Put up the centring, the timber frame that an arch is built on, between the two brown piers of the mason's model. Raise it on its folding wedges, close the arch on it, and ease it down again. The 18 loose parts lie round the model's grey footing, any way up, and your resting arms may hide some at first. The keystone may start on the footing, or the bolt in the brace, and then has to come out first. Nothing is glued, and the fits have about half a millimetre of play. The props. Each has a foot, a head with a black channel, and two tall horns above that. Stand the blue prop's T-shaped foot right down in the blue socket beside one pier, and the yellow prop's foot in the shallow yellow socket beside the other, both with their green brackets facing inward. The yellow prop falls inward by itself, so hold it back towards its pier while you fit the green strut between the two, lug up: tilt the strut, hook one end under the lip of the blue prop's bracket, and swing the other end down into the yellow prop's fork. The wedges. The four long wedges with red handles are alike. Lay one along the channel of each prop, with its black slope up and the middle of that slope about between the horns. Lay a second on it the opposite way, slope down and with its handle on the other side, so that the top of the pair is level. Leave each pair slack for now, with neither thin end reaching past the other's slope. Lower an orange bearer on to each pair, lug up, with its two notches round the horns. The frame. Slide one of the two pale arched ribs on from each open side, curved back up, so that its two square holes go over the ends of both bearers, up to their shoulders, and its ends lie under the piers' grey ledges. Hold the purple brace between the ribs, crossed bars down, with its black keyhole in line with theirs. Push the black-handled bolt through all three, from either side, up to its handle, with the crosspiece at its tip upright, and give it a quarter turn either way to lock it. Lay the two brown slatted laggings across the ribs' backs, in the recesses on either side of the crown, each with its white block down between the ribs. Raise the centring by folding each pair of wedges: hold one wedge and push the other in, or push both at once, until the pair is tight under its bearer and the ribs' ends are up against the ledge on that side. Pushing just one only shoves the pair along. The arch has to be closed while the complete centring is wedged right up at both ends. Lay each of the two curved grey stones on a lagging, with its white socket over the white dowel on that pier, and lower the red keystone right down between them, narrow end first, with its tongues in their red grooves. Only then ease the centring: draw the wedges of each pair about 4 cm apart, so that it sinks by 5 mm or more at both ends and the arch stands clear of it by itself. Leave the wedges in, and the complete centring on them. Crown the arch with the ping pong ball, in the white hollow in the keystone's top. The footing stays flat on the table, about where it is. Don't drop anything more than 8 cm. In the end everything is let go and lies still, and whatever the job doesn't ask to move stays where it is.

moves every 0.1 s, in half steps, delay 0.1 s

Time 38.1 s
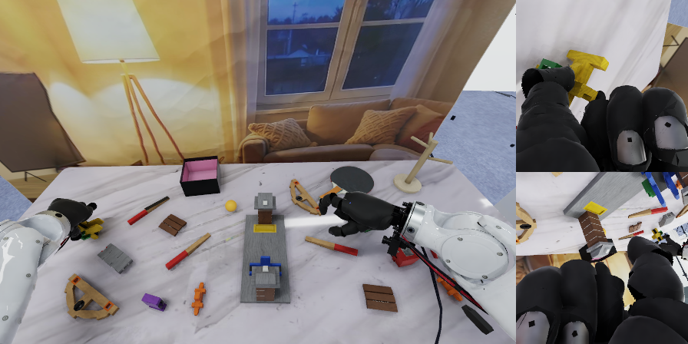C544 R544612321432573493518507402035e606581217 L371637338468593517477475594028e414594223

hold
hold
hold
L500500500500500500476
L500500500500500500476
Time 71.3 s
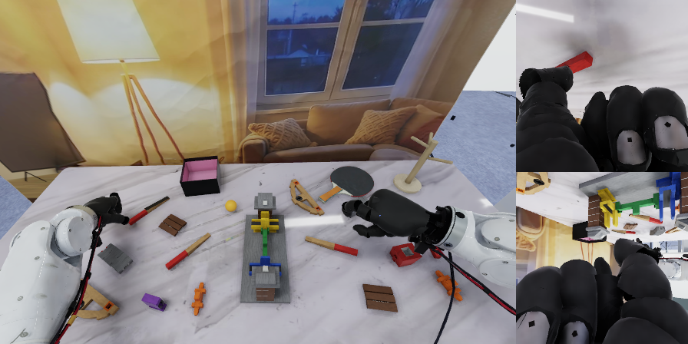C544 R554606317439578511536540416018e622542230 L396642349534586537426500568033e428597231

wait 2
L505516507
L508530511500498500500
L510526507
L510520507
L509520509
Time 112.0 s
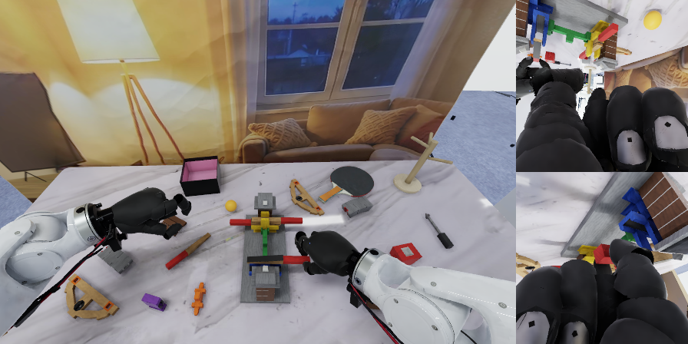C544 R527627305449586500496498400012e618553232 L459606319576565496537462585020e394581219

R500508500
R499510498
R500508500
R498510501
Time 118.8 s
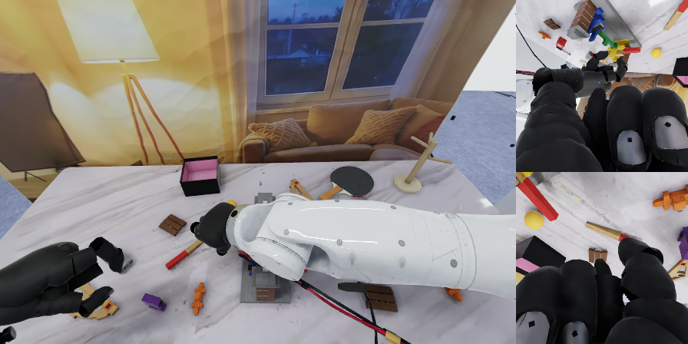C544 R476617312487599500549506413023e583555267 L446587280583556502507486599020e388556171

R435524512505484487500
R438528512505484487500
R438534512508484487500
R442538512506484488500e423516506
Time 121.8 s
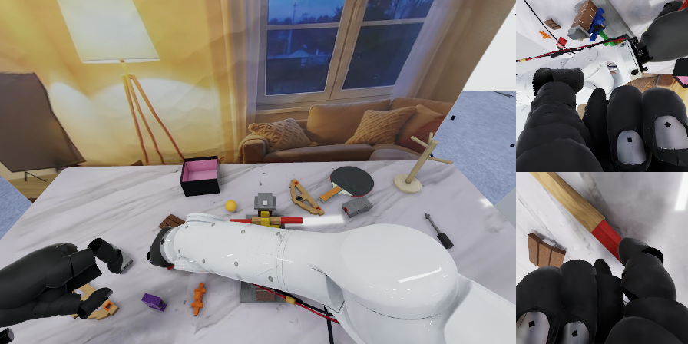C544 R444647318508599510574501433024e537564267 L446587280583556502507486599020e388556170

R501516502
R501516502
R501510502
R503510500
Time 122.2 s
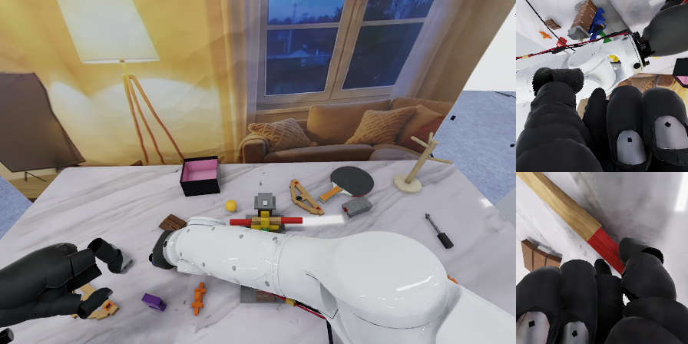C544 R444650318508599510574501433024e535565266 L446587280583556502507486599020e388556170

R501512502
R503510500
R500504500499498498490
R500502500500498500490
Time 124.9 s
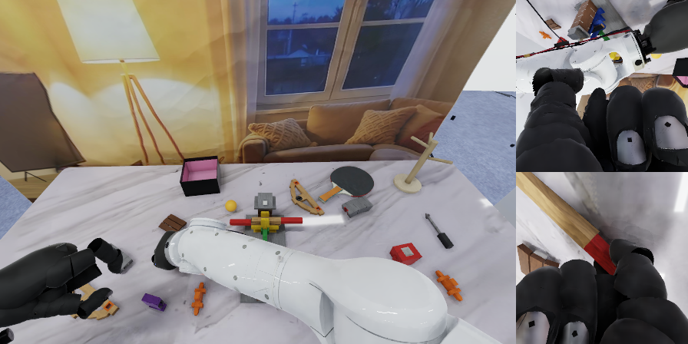C544 R445652319509599511575500434012e535573261 L446587280583556502507486599020e388556170

R495502493493504505493
R494504492493504505493
hold
hold
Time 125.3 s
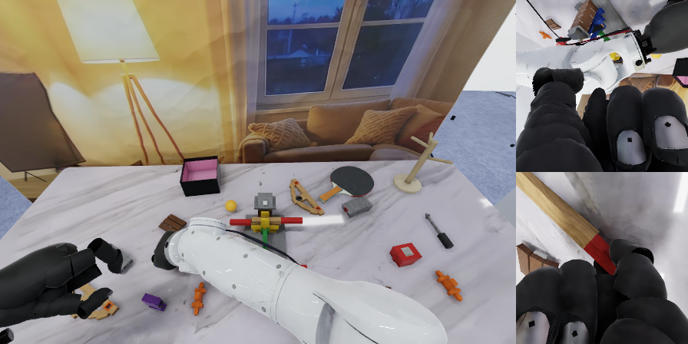C544 R445652318508599509575500434012e535577257 L446587280583556502507486599020e388556171

hold
R509476499501502502493 L507502524506504501500
R518450497501506502493 L515506548510510503500
R535446495503512500493 L520512562512512506500
R549454490503516500493 L519516565513512508500
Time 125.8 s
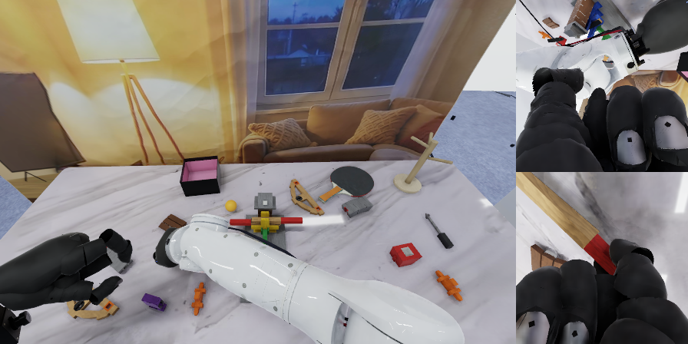C544 R449645318510599510571500430012e542580257 L449589288582557501512481597020e383556181

R557464487500516500493 L518518561513514505500
R557466487500518500493 L517522562513514505500
R557464487503520500493 L518528563512512506500
R559464483502522499493 L516528564512512506500
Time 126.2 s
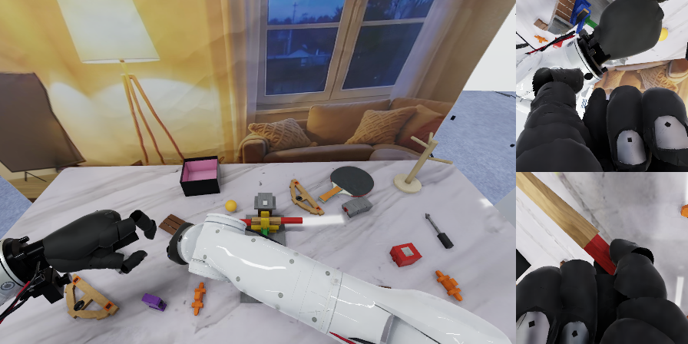C544 R460640316512599509562499421012e554583255 L453593298581559499521473594020e379556197

R559464483502524499493 L516528564512512506500
R558464481503526498493 L519528568512512504500
R546472485502522499493 L516518557511508502500
R543472482502524499493 L513518552510506500500
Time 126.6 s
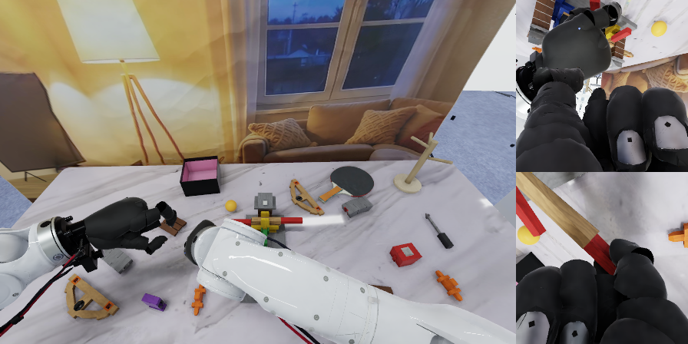C544 R473633313516598508546499411012e563586252 L456600309578563496531468590020e382566210

R552470483503530498493 L512522545508508501500
R533480484502520499493 L508516531506504501500
R524484485502520499493 L506510525506502501500
R530482486502524496493 L505514524504502502500
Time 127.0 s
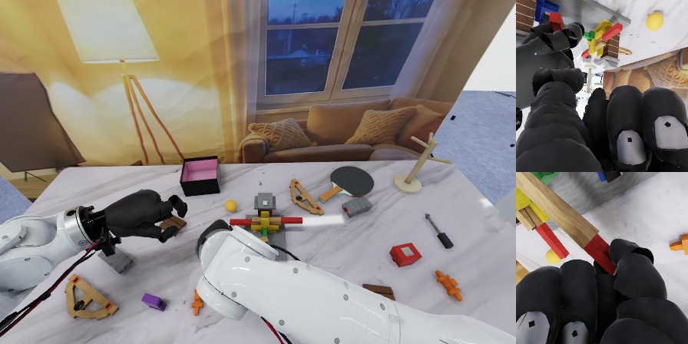C544 R481628311519598506529500404012e567587249 L458604317577564496535464586020e388574217

R523484484500520497493 L504514519503502500500e507502524
R516490484502522499493 L501504512e497490517
R513494484502524499493 L498504504
R507496483500520497493 L497500502
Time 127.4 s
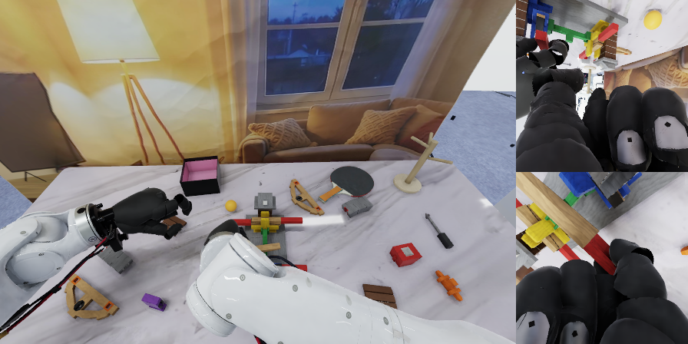C544 R487626309522597504511501401012e566588248 L460606319576564496536462585020e389575220

R500496490500510500493 L497500502
R497504495500504500493 L495500503
R499510496500506500493 L497500502e492486506
R501516494500506500493 Le489484505
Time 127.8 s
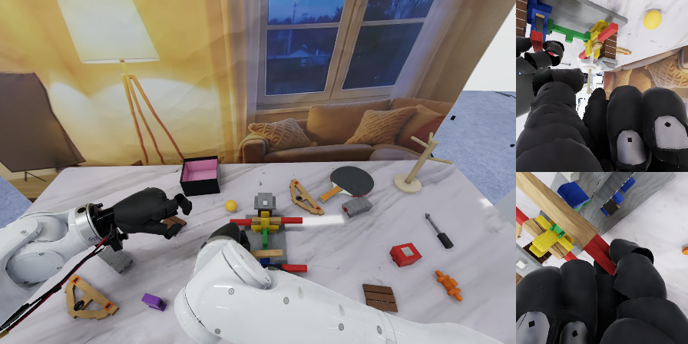C544 R487626307523597502503502400012e564589248 L460606320576564496536462585020e389574221

R501518494499506498493 L496500501
R499512496
R498504497
hold
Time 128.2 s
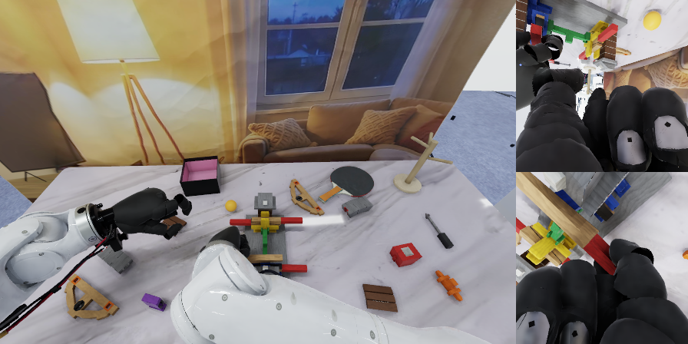C544 R487628306524597501500501400012e563590247 L459606319576565496536462585020e388573221

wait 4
R501502502502502499493
R501504504502506496493
R498506501
R497508502
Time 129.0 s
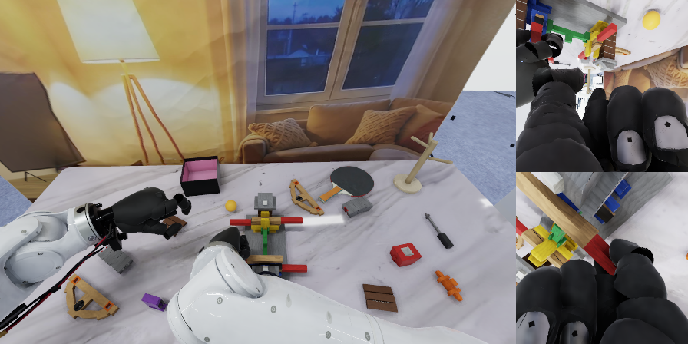C544 R487629306526597501497502400012e562590247 L459606320576565496536462585020e388572221

R500508503
R500510500
R499512498
R499516498
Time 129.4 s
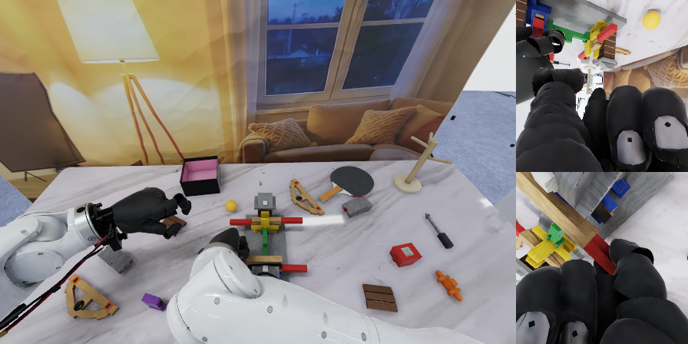C544 R487631307526597501497502400012e561590247 L459606320576565496536462585020e388572221

R500514500
R502514499
R502514499
R502514499
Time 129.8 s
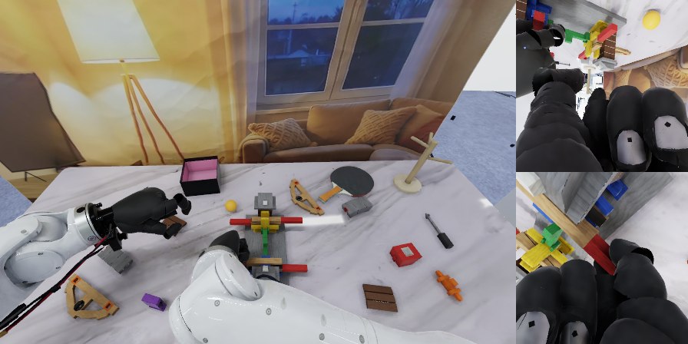C544 R487633307526597502497502400012e561590246 L459606320576565496536462585020e388572221

R502514499
R500516500
R500514500
R500514500
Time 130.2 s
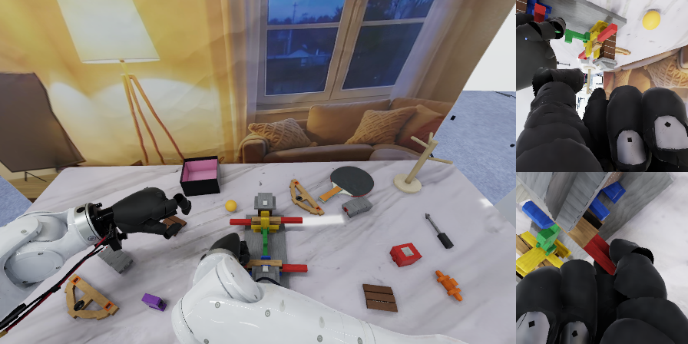C544 R487636307526597501497502400012e561591245 L459606320576565496536462585020e388572221

R499514498
R500514497
R502510499
R502504499
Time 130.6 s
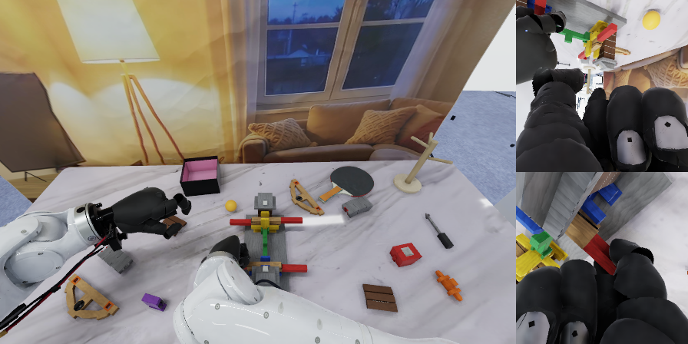C544 R487638307526597501497502400012e561591244 L459606320576565496536462585020e388572221

hold
hold
R500502500500500500514
R500502500500500500505
hold
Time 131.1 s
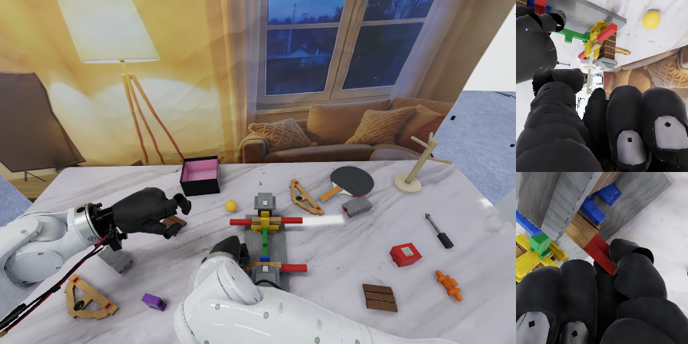C544 R487638307526597501497502400013e561592244 L459606320576565496536462585020e388572221

hold
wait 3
R500500500498500501511
R500500500498500501511
hold
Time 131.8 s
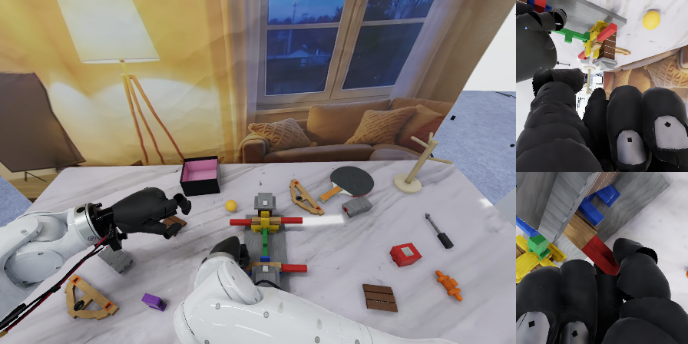C544 R487639306525597501497502400018e561592244 L459606320576565496536462585020e388572221

hold
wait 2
R498490501
R496482501
R493472500
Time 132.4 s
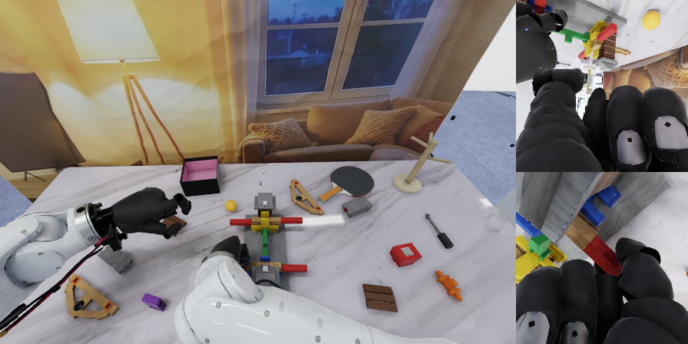C544 R487638306526597500497501400020e561591245 L459606320576565496536462585020e388572221

R488468501
R487458502
R487452502
R488466504
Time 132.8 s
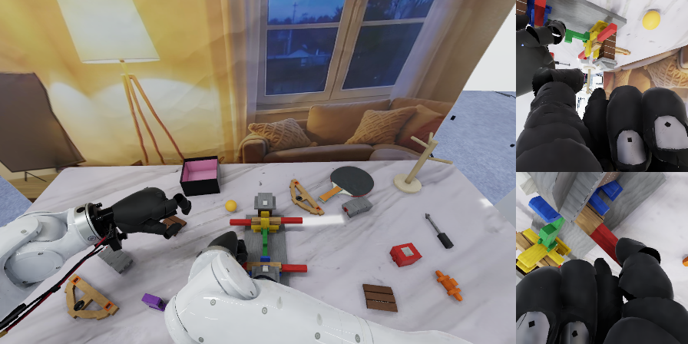C544 R486631306526597500497501400020e560590246 L459606320576565496536462585020e388572221

R492486503
hold
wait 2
R479492491
R459486480
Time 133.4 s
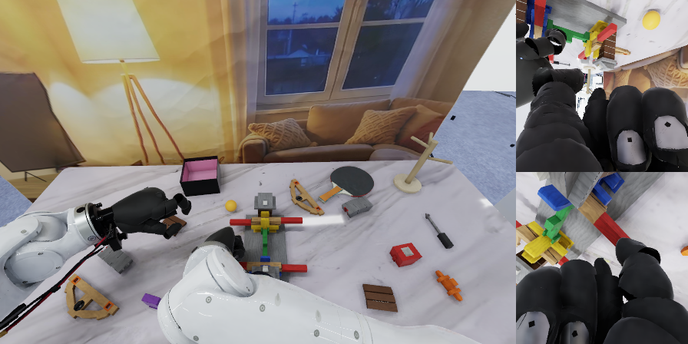C544 R484629306525597501497501400020e558590247 L459606320576565496536462585020e388572221

R440492471
R435500470
R446504472
R449512473499502498500
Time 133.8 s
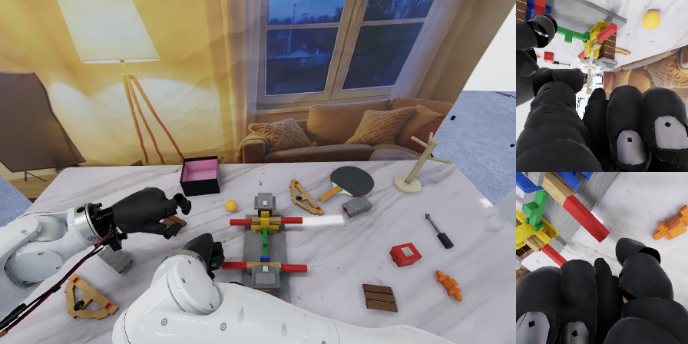C544 R473627301525597501497502400020e549589247 L459606320576565496536462585020e388572221

R451520473
R454520474
R476512487
R483514490
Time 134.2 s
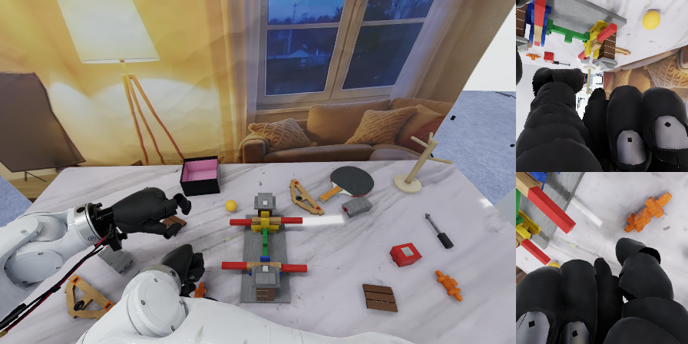C544 R464629297526597500496501400020e540589246 L459606320576565496536462585020e388572221

R480516489e477506482
R480518485e476506480
R484516487
R491510494
